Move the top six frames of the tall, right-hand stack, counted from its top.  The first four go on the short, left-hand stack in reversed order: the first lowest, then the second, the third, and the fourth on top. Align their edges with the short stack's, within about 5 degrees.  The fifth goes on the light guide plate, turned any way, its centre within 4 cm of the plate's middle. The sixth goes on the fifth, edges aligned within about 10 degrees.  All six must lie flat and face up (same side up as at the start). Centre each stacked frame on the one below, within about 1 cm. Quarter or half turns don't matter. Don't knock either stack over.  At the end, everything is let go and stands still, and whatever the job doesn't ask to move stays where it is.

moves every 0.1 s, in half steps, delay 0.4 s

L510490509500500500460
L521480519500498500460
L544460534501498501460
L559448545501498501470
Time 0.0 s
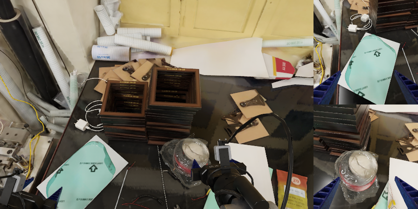C555 R548694331488559580599502513104e555689226 L415696309523558578596499472104e393669194

L572438554501498501482
L575436557501498501494
L572442551
L562454542501500501500
L555462538
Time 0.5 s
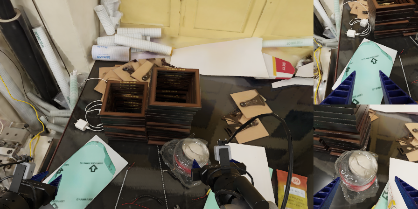C555 R548694331488559580599502513104e555689226 L423689316520560578597498477044e392672208

L553462540501498501500
L553464540501496501500
L557466538e516466593
L557468538500498500500e515456588
L553470537499496501500
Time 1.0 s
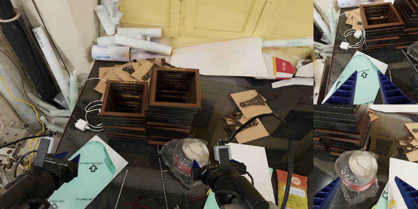C555 R548694331488559580599502513104e555689226 L438677328517560578598499479041e394673238

L556468537
L557470538499498501500e534456573
L557472538499496501500e532448569
L555472538
L556474537501496501500
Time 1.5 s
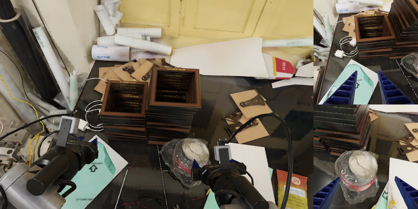C555 R548694331488559580599502513104e555689226 L452669337515560579598499483041e400666260

L557476535
L560478535499496501500e541448547
L559480536e538440545
L557478538500496503500
L560480535
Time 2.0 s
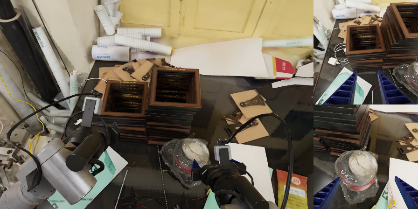C555 R548694331488559580599502513104e555689226 L467662347512560579599499486041e412656275

L560480535499496501500
L556482534e551454524
L551486530500496500500e541454518
L534488522
L531492517
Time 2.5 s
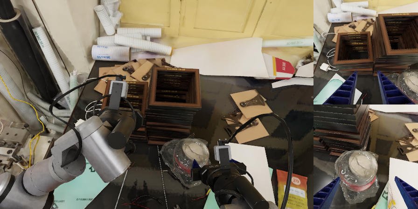C555 R548694331488559580599502513104e555689226 L482657355509561579599499489041e424646285

L526492516
L525494514501498501500
L519494512e516472506
L516496509e509472505
L508492509
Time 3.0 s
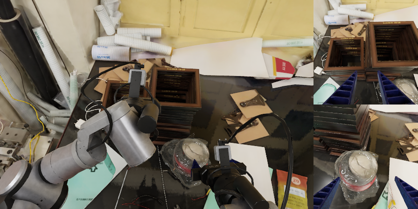C555 R548694331488559580599502513104e555689226 L493654361507561579600499491041e434638288

L507496507
L512498505
L510498504499498501500
L509496505e507478504
L509496505e502478504
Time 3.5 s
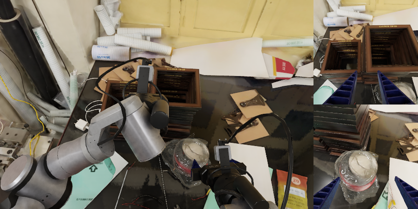C555 R548694331488559580599502513104e555689226 L497653364506561579600500492041e438633289

L500496506
hold
hold
hold
hold
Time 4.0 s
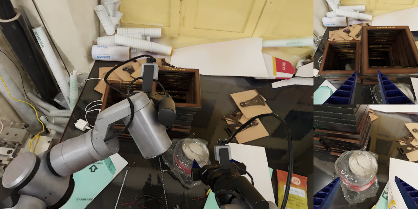C555 R548694331488559580599502513104e555689226 L499653365505562579600500493041e440630289

L501508514
L500518527
L500532543
L500542554
L496532534
L496528531
L501532541
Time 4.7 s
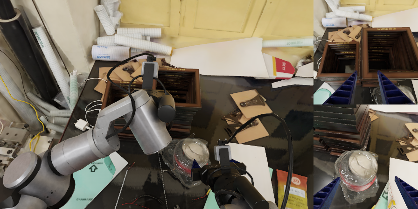C555 R548694331488559580599502513104e555689226 L500655369506561579600500493041e441630289

L498538538
L499536528
L499532516
L499530507
L499524501
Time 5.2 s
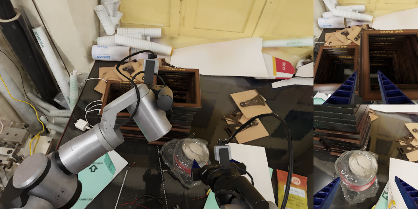C555 R548694331488559580599502513104e555689226 L500663380506561579600500493041e445632289

L500518500
L500510500500498500466
L499508499500498500466
L499506499500500500480
L500504497499500499491
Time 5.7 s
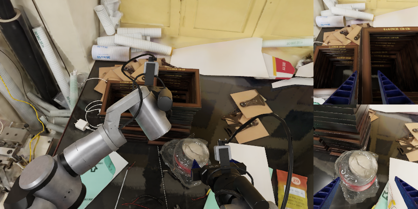C555 R548694331488559580599502513104e555689226 L500669383505561579600500493041e447634288

L499504499497500500491
L499504499499500501491
L499494499
L501486499
L501470499
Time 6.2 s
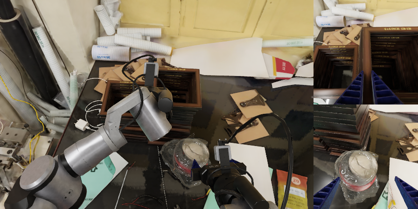C555 R548694331488559580599502513104e555689226 L500669383505561579600500494017e447634288

L501458501e496468504
L502468504e496474504
L499482504
L501494501
L501494501
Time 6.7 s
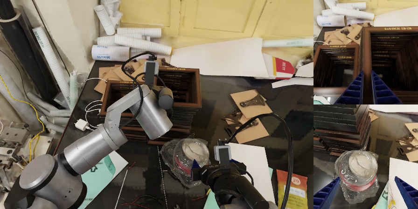C555 R548694331488559580599502513104e555689226 L500667382505562578600500494017e447633288

L501494501
L501494501
L501496501
hold
hold
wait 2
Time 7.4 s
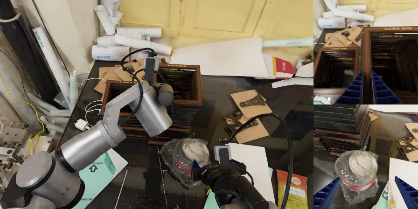C555 R548694331488559580599502513104e555689226 L500664383505562579600500494017e446630289

hold
L482500502
L465498506
L442502510
L435504509
L441504509
L444502509
L437502511
L427502513
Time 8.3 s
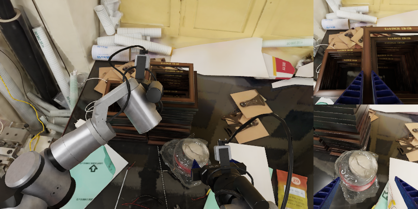C555 R548694331488559580599502513104e555689226 L491663385504561579600501494017e440630289

L431502511
L431502511
L431502511
L431506511
L430508512500498497490e465516488
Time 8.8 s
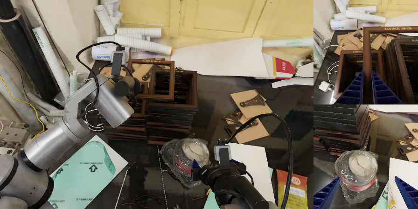C555 R548694331488559580599502513104e555689226 L474663388504561579600501494017e427631289

L428510511e468518488
L447536509
L462562506
L472572502
L482572500
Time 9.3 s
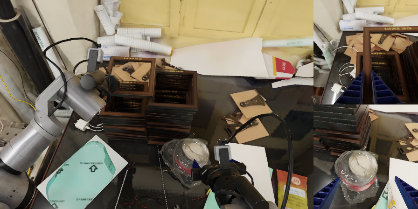C555 R548694331488559580599502513104e555689226 L457663391505561579600500494017e417633286

L494574497
L501568496
L501556496
L499548499
L500546497
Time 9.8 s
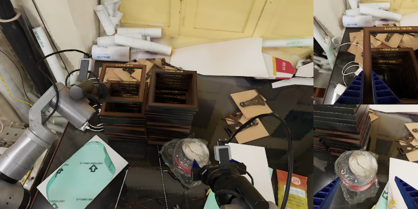C555 R548694331488559580599502513104e555689226 L449677393505561579600500494017e413640283

L500532497
L500526497
L500524497
L498526496
L500522497
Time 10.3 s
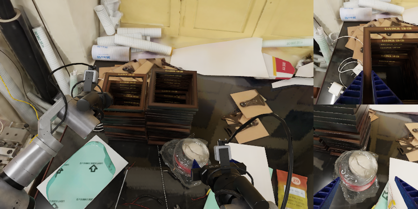C555 R548694331488559580599502513104e555689226 L450688393505561579600500494017e414645282

L500518497
L499514499
L500514497
L500516497
L500518497
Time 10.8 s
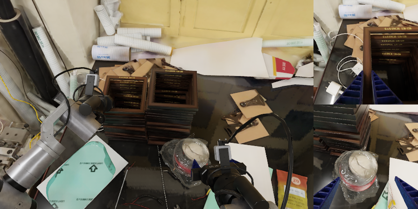C555 R548694331488559580599502513104e555689226 L450692393505561579600500494017e415647281

L500512497
L499508499499500501523
L500506497499500501523
L501504499500500500517
hold
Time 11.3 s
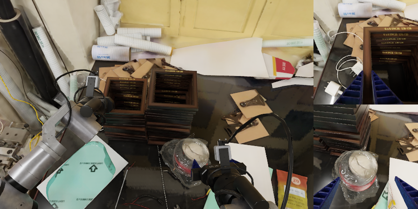C555 R548694331488559580599502513104e555689226 L450695393505561579600500494017e415648281

L501504499
L501504499
L501504499
hold
hold
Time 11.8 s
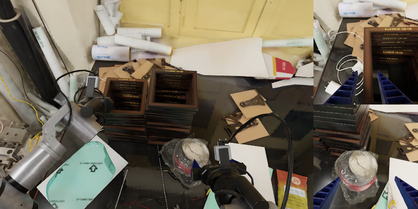C555 R548694331488559580599502513104e555689226 L450695393504561579600500494039e415648281

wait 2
L500482500
L500464497
L504430498
L511408499
L535398497
L552402490
L567428488
L569450489
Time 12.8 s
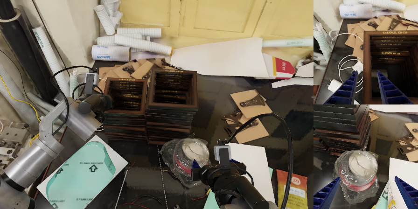C555 R548694331488559580599502513104e555689226 L450688391504562578600500495039e414645282

L564466488
L567472488
L570482488
L570488488e553502507
L566488486e554502506
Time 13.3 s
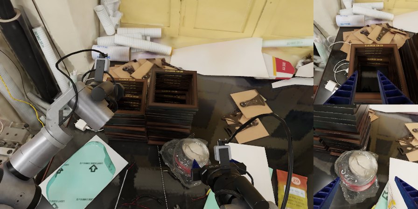C555 R548694331488559580599502513104e555689226 L464670389505562579600500495039e420638286

L566490486500502500500
L556488491
L538492494
L531494495
L528496496
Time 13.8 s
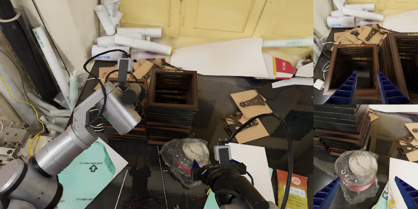C555 R548694331488559580599502513104e555689226 L482667385505561579600500494039e432637288

L527494494
L518494498
L514496499
L511496499
L508496500
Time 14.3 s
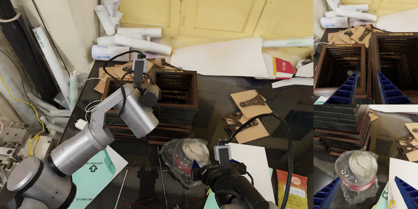C555 R548694331488559580599502513104e555689226 L493666383506561579600500493039e440636289

L507496498
L507496498
L508496500
L507496501
L503496500
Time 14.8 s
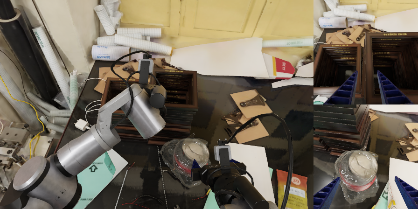C555 R548694331488559580599502513104e555689226 L496665382506561579600500493039e444635288

L499496501
L499496501
hold
hold
hold
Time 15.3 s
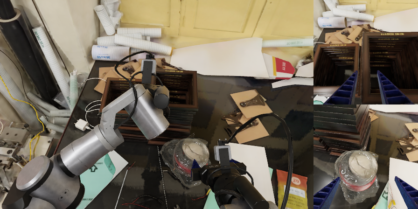C555 R548694331488559580599502513104e555689226 L498665382506561579600500493039e445634288

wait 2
L499512504
L499524510
L498534511
L496538510497502500500
L497532506
L500528503
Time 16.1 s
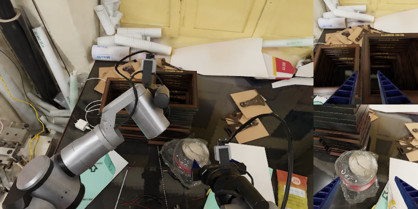C555 R548694331488559580599502513104e555689226 L498666383505561579600500493039e446634288

L501520501
L499514501
L497508500500500500468
L499506499500500500468
L500504500500500500480
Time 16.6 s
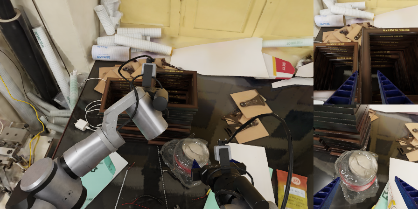C555 R548694331488559580599502513104e555689226 L498672385506561579600500492039e446637288

L500502500500500500491
L500502500500500500491
L500502500500500500490
L500492500
L500484500
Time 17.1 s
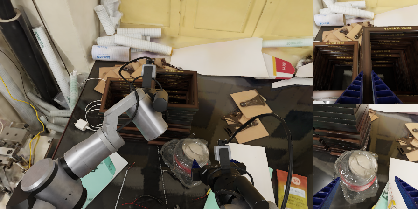C555 R548694331488559580599502513104e555689226 L498673385506561579600500492017e446637288

L500470500e495474506
L501458501e495468506
L500466503
L501486501
L500496500
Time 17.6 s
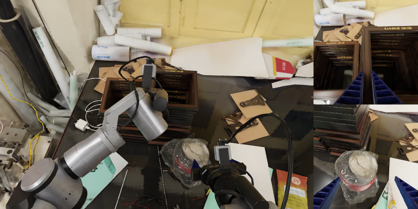C555 R548694331488559580599502513104e555689226 L498672384506562578600500492017e446636288

L500496500
L500496500
L500496500
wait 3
L483496504
L465498506
L441502509
L431504508
L438502509499498499490
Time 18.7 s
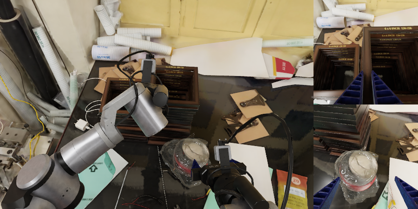C555 R548694331488559580599502513104e555689226 L497667385506561579600500492017e445633289

L441504509
L437502508
L426504511500496500490
L458504505
L459502506
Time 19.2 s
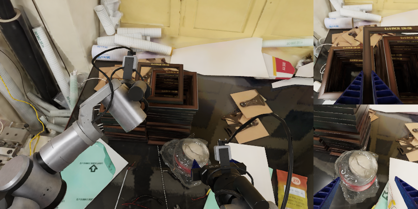C555 R548694331488559580599502513104e555689226 L483667387506562579600500493017e434634289

L444502509
L421502513
L458504505
L459510506e478516491
L448520507e471522487
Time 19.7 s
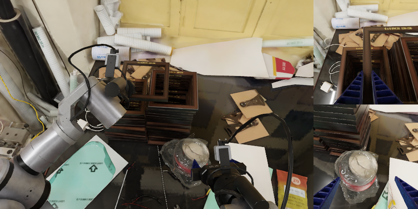C555 R548694331488559580599502513104e555689226 L466666390504561579600501494017e424635287

L428526508
L455546505
L479566503
L490568499
L493558499
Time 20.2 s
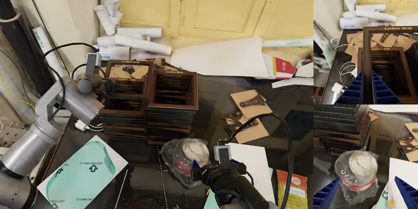C555 R548694331488559580599502513104e555689226 L454668392505561579600501494017e416637285

L499548499
L500548497
L500534500
L499528499
L499526499
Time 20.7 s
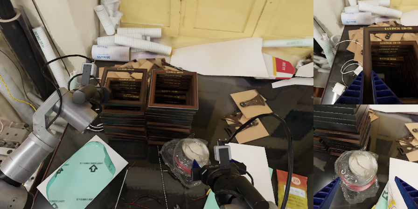C555 R548694331488559580599502513104e555689226 L450681392505561579600500494017e414643283

L499526499
L499522499
L499518499
L499516499
L499516499
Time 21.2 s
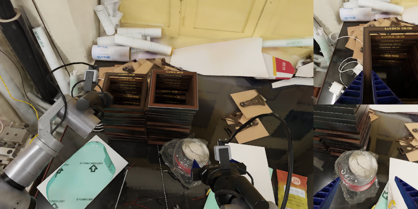C555 R548694331488559580599502513104e555689226 L450687392505561579600500494017e414646282

L499516499
L499518499
L499514499
L499510499500498500523
L499506499500498500523
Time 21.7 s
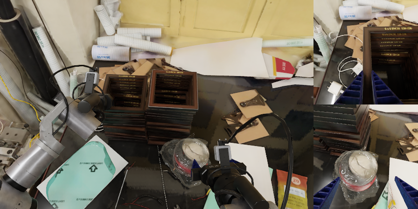C555 R548694331488559580599502513104e555689226 L450690392505561579600500494017e415647281

L501508499499500499517
L501508499
L500506497
L499504499
hold
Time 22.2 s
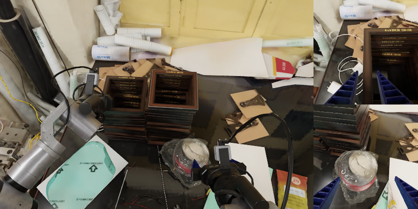C555 R548694331488559580599502513104e555689226 L450691392504561579600500495038e415648281

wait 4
L500484500
L501468499
L507436498
L515416498
L542412495
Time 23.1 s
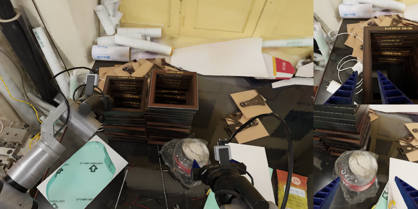C555 R548694331488559580599502513104e555689226 L450692392504562578600500495039e415647281

L565420491
L580448488
L576470490
L567486488
L565488491
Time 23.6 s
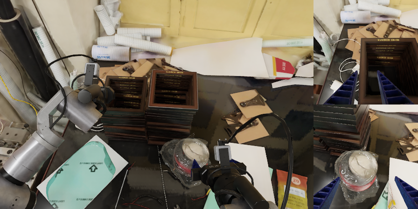C555 R548694331488559580599502513104e555689226 L455677390504562578600500495039e416642284

L567492491
L567492491
L565490491e555500504
L562492491e554500503
L558494493
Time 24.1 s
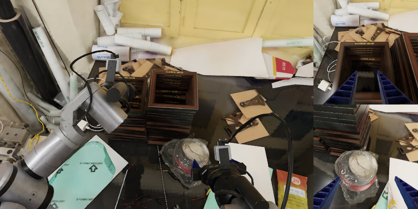C555 R548694331488559580599502513104e555689226 L473671388505562579600499494039e427639287

L535492497
L528494496
L527496497
L527496497
L520494499
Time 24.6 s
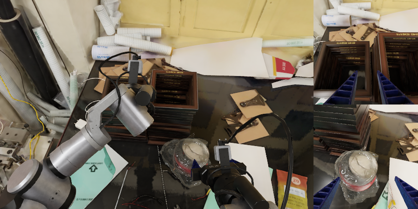C555 R548694331488559580599502513104e555689226 L489670385505562578600499494039e440638288

L515494498
L514494499
L510496501
L508496500
L508496500
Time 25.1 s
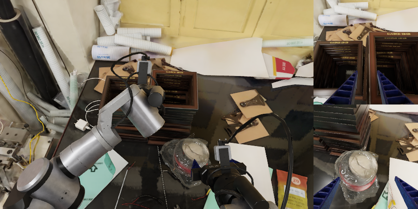C555 R548694331488559580599502513104e555689226 L495669384505562578600499494039e445637288

L511496499
L508496500e500486503
L504496501e495486503
L496494504
L499496501
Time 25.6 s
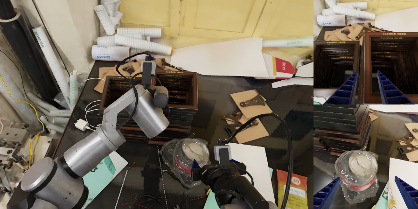C555 R548694331488559580599502513104e555689226 L498669384505562578600499494039e447636288

L499496501
L499496501
hold
hold
hold
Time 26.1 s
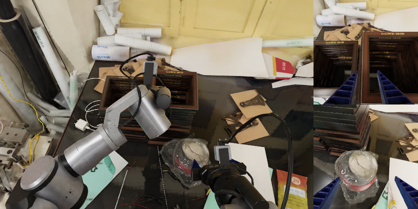C555 R548694331488559580599502513104e555689226 L499669384505562578600500494039e447634288

L500510506500502500500
L501522511
L498534511
L498540509
L496534504
L499530501
L500522500
